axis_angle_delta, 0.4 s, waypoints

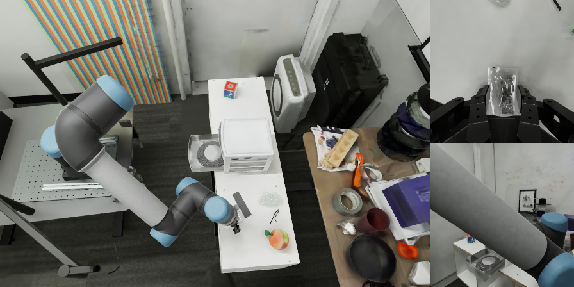R 646 -293 25, 22 10 -97, 40 -91 0, 37. Camera 573 -531 1134, 2 46 -89, 100 -7 -1

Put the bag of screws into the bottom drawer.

position: -4.1 5.8 6.8; rotation: 0.03 -0.22 -0.97 8.6; gripper: 0.0
